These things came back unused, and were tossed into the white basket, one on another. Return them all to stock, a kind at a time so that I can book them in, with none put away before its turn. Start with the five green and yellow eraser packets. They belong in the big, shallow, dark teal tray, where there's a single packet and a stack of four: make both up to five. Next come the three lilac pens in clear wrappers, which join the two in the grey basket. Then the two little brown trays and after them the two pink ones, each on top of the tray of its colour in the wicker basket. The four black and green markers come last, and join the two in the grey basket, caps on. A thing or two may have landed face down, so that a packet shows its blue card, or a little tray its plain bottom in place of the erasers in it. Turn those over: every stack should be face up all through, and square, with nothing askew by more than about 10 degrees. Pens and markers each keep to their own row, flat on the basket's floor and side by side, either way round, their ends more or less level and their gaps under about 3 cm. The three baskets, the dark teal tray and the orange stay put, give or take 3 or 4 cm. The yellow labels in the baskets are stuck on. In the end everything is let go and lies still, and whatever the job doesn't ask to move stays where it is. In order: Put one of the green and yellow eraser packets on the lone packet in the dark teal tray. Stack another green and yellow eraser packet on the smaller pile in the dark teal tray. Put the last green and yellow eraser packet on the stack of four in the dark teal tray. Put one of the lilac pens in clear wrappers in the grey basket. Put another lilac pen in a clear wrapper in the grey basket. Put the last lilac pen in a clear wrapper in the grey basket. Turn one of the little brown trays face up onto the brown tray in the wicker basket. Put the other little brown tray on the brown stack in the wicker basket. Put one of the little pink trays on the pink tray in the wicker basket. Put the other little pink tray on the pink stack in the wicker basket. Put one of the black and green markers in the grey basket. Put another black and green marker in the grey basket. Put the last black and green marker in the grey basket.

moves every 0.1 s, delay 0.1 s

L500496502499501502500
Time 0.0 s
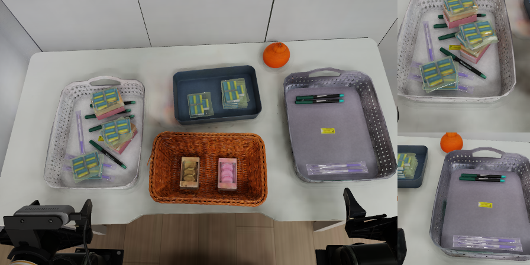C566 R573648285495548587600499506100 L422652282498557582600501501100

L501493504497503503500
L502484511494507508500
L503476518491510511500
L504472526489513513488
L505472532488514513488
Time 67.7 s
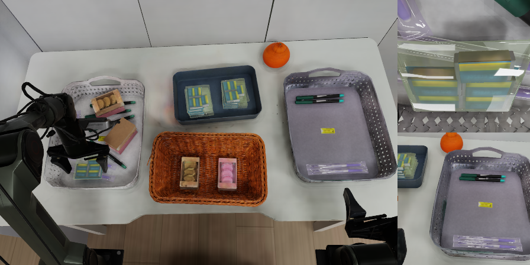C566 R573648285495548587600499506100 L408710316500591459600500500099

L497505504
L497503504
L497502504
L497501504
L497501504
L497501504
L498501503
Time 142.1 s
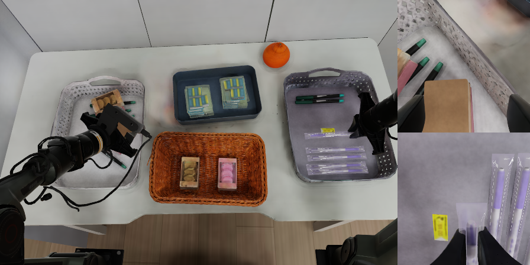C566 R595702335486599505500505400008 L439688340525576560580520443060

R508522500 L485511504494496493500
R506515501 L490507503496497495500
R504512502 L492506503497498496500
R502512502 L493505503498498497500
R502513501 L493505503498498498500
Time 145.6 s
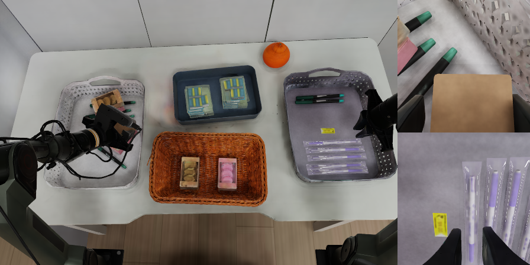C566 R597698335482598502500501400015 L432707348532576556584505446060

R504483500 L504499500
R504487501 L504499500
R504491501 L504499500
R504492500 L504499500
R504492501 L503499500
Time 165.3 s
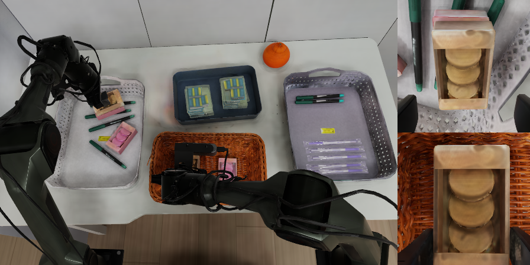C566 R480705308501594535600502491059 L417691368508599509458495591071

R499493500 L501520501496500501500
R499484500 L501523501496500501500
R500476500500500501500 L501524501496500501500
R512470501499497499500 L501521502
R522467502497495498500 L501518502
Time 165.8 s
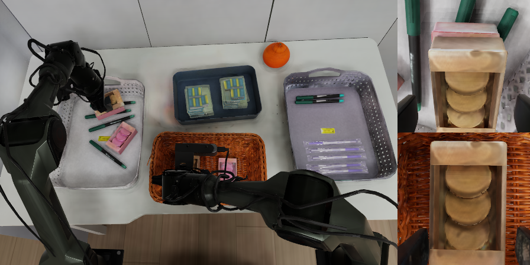C566 R481704307501594534600501493064 L416700367507600503457500591071

R534471502496494497500 L502511502
R542476503495493496500 L502507502
R545480503494493496500 L502506500
R544481502494493497500 L502505499
R543481502495494498500 L502503499
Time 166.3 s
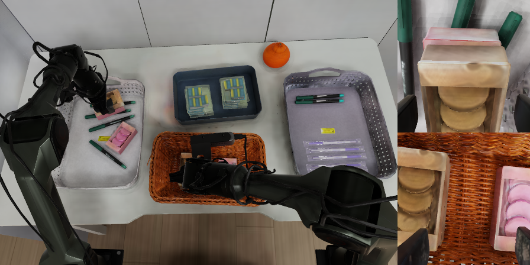C566 R493696307503596529600496503064 L416704368507600503457500590071

R543481502495494499500 L502502499
R529485502497496500500 L502502499
R528485502498497501500 L502502499
R532484501498497502500 L502502499
R539483501497496503500 L502501499
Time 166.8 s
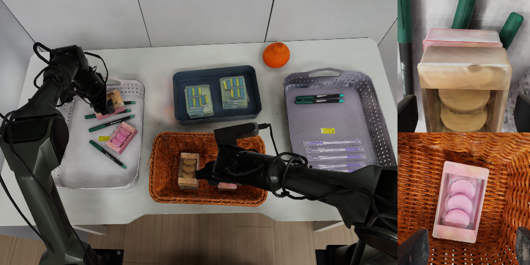C566 R510690307504597524599493512064 L416704368507600503457500590071

R528486502498497503500
R527486502499498504500
R530484503500498504500
R537482503501498505500
R526486503501499504500
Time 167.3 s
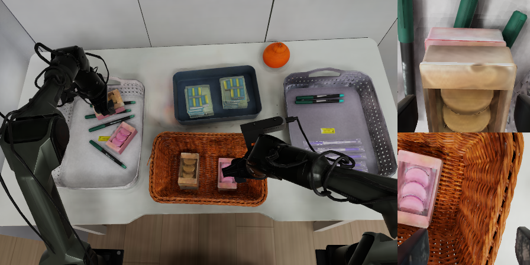C566 R525686307501598521599495516064 L417705367507600503458500591071

R526486502502500505500
R530485503503501506500
R537483503503501506500
R525487503503501505500
R525486503504502505500 L500500501500500500472
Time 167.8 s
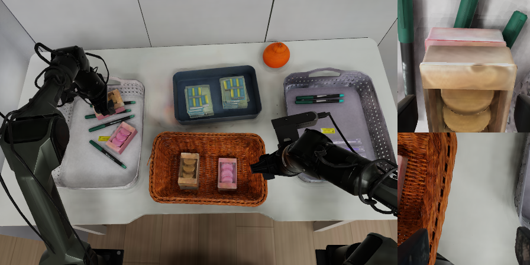C566 R538682308497598522599499516064 L417705367507600503458500591071

R530485503506504505500 L500500501500500500472
R538482503508504505500 L500499500500500500485
R526486503506503504500 L500499501500500500493
R526486503507504504500 L500497501500500500493
R530485504508506504500 L500494501500500500493
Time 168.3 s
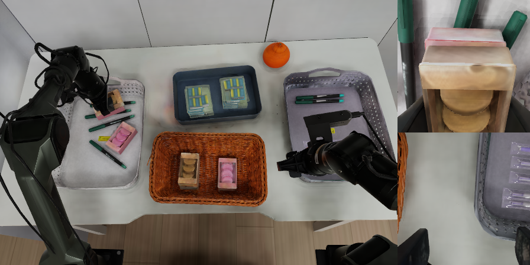C566 R552678308494596528599502512064 L417705367507600503458500591051

R537483504510507503500 L500492501
R526486503508505502500 L500493501
R523486503508504501500 L500489500
R522486504508505501500 L500485500501500500490
R523486504508506501500 L500484500
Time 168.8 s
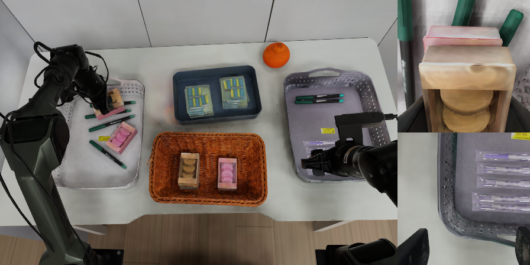C566 R564674309496593537600503505064 L417704368507600503458500591051

R519488504507505501500 L500483500502500500490
R515489503506504500500 L500484500
R512490503505503500500 L500485501
R510490503505503500500 L500487500501500500504
R509491503505502500500 L500488500
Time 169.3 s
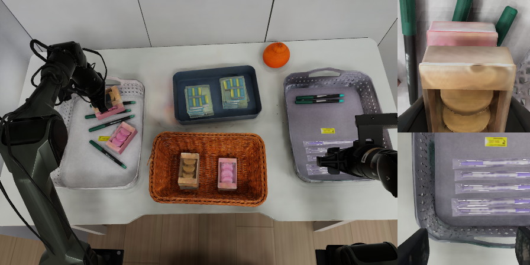C566 R572672309499591542600501499064 L417700368506600504458499591051

R508491503505502501500 L500487500502500500490
R508491503505502501500 L500487500
R507490503505502500500 L500488500
R505491503504502500500 L500491499
R502492504504502501500 L500493499500500500504
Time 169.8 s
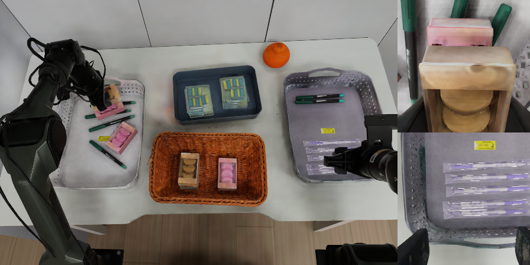C566 R575671309501590544600501496064 L417698368506600505458498591051

R501493504503501501500 L500493499
R501493504503501501500 L500493499500500500490
R501493503503501501500 L500494500
R500493503503501501500 L500495501
R499493503503500501500 L500497501501499500504
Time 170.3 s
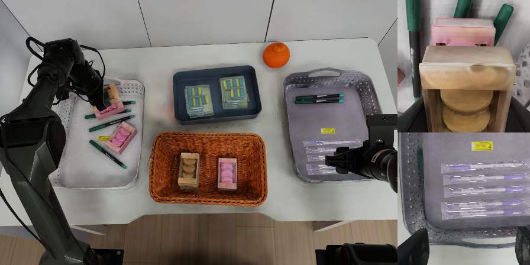C566 R576671309501590544600501496064 L417697368506600505458498591051

R500494503
R500495503 L500500500500500500490
R500497502
R500498501
hold
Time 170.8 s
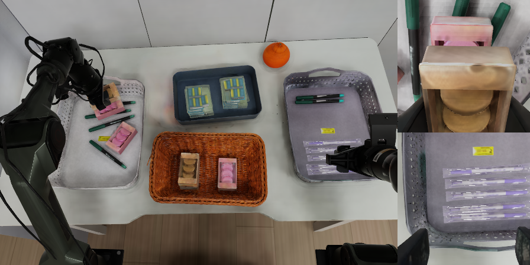C566 R576669310500589546600502496064 L417696368506600506458498591051

L500501500500500500504
hold
L500501500500500500490
L503497498500502500490
L506492496501505501490
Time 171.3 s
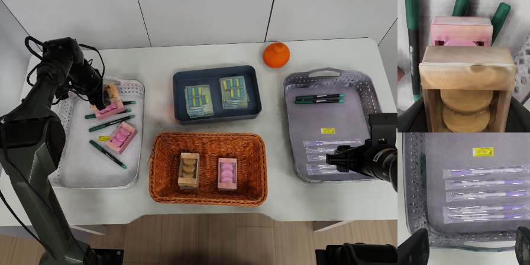C566 R576669310500589546600502496064 L417696368506600506458498591051

L512482489502512501490
L517474484504518502504
L521471481504522502500
L524471480505524502490
L525477477503525502490
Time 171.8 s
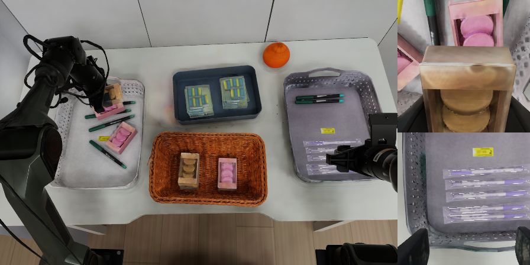C566 R576669310500589546600502496064 L422688364506600507473495596051

L526483475502525503490
L527490475501525503504
L528495475500525502500
L529498475500525502490
L529500475500525502490
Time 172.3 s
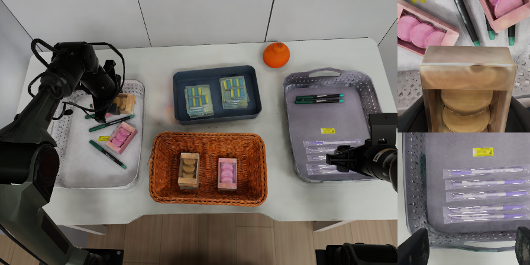C566 R576669310500589546600502496064 L433681354506600507508492599051

L529501475500525502490
L528501476500525501504
L527501477500525501500
L527501477500525501490
L528501477501525501490
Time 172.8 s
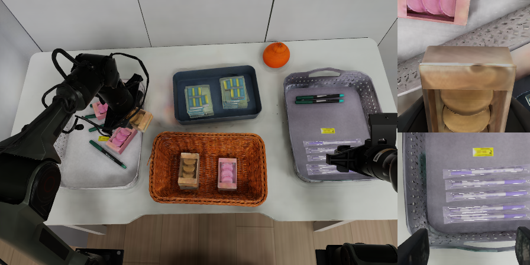C566 R576669310500589546600502496064 L446680342506600503545495589051

L528501477501526501490
L527501477501526501504
L526501477501525501500
L526501478501525500490
L525501478501525500490
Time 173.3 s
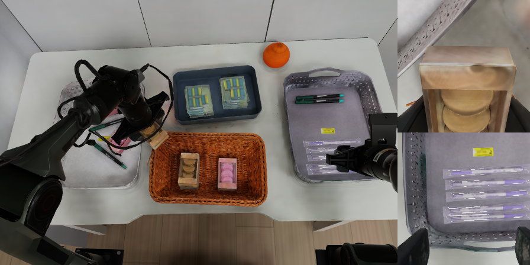C566 R576669310500589546600502496064 L458680332506600500573496568051

L525503478501525500490
L526504478501525500504
L526506479500525501500
L525508480500525501490
L523512480499525502490
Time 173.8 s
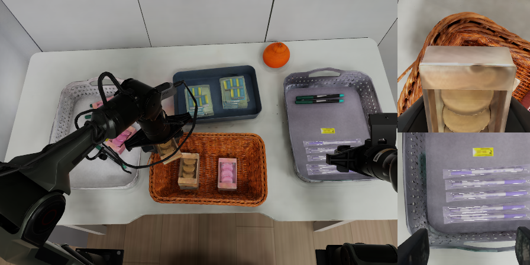C566 R576669310500589546600502496064 L469681323505600499592496538051

L522518479497525503504
L521523480496524503500
L520526481496523504490
L513520488497516503490
L509521492498511502490
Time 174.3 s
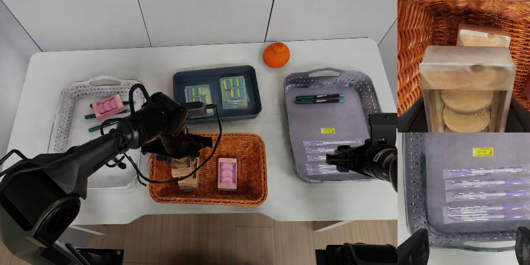C566 R576669310500589546600502496064 L478687315501600494600500506051

L506521495498508501504
L506522495498507501500
L504517496498505501490
L502516497499503501490
L501515498
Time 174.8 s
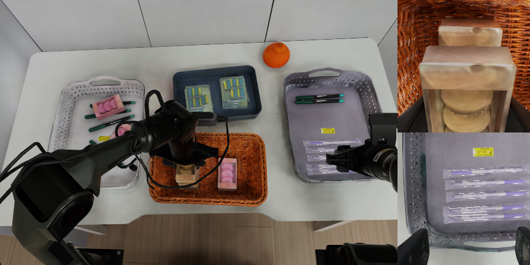C566 R576669310500589546600502496064 L481692313499600492600501496051

L500516498499501500504
L500516499
L500515499499501500490
L500514499
L499513499
